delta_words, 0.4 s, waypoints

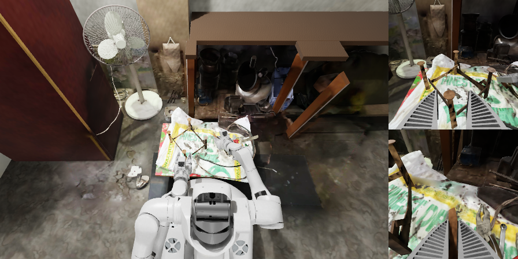R 138 1264 795, -25 67 69, 94 0 34, 14. L -81 1130 593, 3 46 89, 100 0 -3, 56. Camera 1323, -2 82 57, 100 2 0

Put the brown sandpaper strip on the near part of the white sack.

R left 15 up 12 near 109 cw 10 close 5 L open 1
